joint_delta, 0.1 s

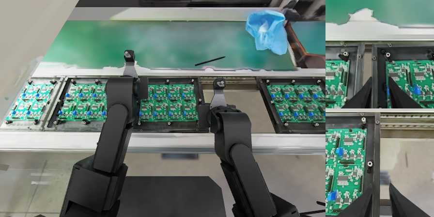R joints 5 4 22 -120 7 -21 74, 465 -127 -3, 66 2 -75, 1 -100 -1, 26. L joints 9 1 -17 110 -7 16 -80, 545 120 23, 64 0 -77, -1 -100 0, 25. Torso joints 120. Base. Camera 220 24 431, 50 0 -86, 0 -100 0

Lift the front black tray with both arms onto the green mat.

R502511489498495499500499 L500500500500500500500499 B500500500
